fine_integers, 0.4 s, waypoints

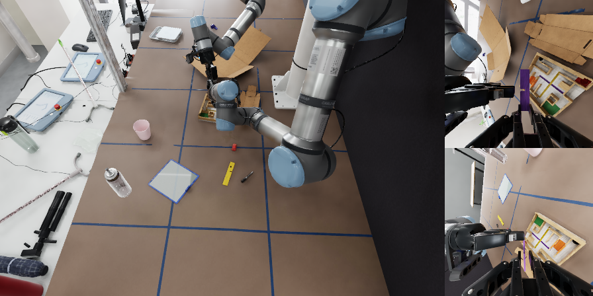R 446 131 157, -29 64 -71, 30 -65 -70, 21. L 469 179 138, 29 -65 -70, -29 64 -71, 21. Camera 372 1111 1020, 2 -57 -82, -100 -3 -1
44573,13112,15673,-23210,-5010,2016,2143,46858,17895,13838,-5744,26984,-11257,2129

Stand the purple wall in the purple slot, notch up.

43969,13936,14784,-23224,-4973,2035,2213,46880,17922,13815,-5734,26981,-11258,0
